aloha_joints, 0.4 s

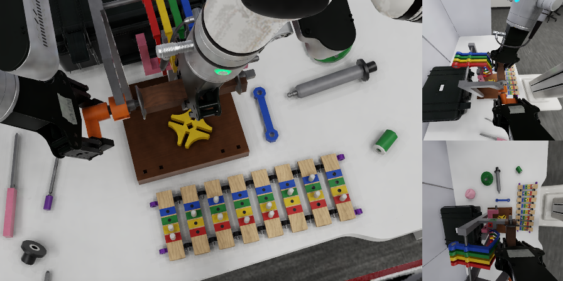R joints 73 106 -119 -74 55 86 158, 378 21 235, 22 17 -96, -98 0 -22, 25. L joints -47 -100 78 71 120 104 -109, 366 131 237, 0 -49 -87, -100 0 1, 43. Camera 110 69 822, 32 -9 -94, -27 -96 0
[-0.815, -1.750, 1.357, 1.231, 2.098, 1.820, -1.904, 0.70, 1.280, 1.855, -2.084, -1.295, 0.959, 1.507, 2.758, 0.41]

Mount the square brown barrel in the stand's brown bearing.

[-0.823, -1.760, 1.360, 1.241, 2.104, 1.820, -1.918, 0.46, 1.280, 1.855, -2.084, -1.295, 0.959, 1.507, 2.758, 0.21]
